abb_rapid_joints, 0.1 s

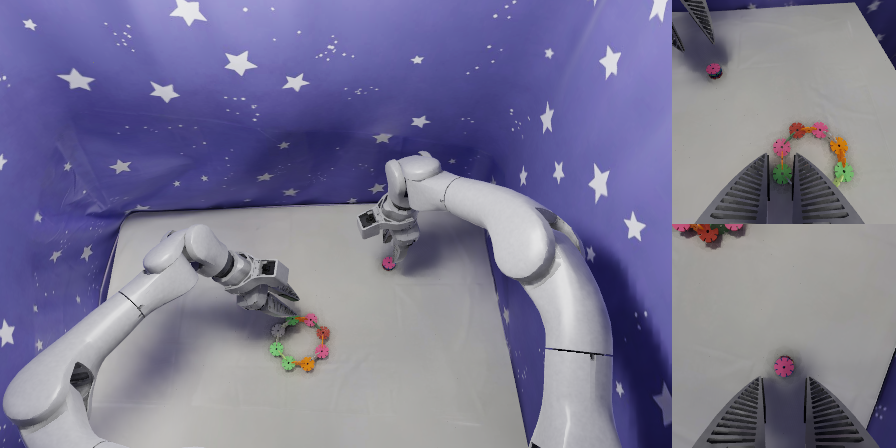R joints 57 -9 -144 -68 55 -16 52, 576 -108 100, 0 0 -100, 96 28 0, 49. L joints -7 68 72 -109 -22 23 -65, 439 138 111, -6 -49 -87, -99 12 0, 28. Camera 20 60 1281, 47 -3 -88, -5 -100 0
T_ROB_R: MoveAbsJ [57.3,-9.4,-144.4,-68.4,54.7,-15.7,52.0], vmax, fine, tool0;
T_ROB_R: g_MoveTo 48.6;
T_ROB_L: MoveAbsJ [-7.5,68.4,72.0,-109.3,-22.4,23.4,-65.0], vmax, fine, tool0;
T_ROB_L: g_MoveTo 28.5;

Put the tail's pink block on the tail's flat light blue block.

Stop;
